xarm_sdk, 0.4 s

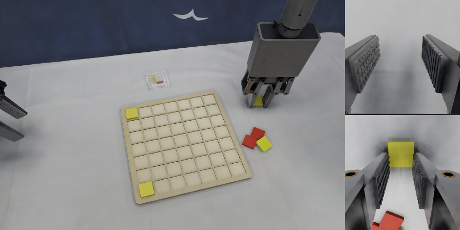R 552 -182 18, 6 -1 -100, -14 -99 0, 23. L 516 304 88, 0 -37 -93, -100 -5 2, 41. Camera 186 62 519, 58 -8 -81, -15 -99 -1
right.set_servo_cartesian([551.7, -182.3, 17.9, -180.0, -3.2, -8.3])
right.set_gripper_position(244)
left.set_servo_cartesian([515.6, 304.5, 88.1, 178.7, -21.7, -86.9])
left.set_gripper_position(438)

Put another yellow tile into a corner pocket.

right.set_servo_cartesian([550.7, -181.8, 29.6, -179.9, -3.2, -8.3])
right.set_gripper_position(135)
left.set_servo_cartesian([515.6, 304.4, 88.1, 178.9, -21.7, -87.0])
left.set_gripper_position(458)
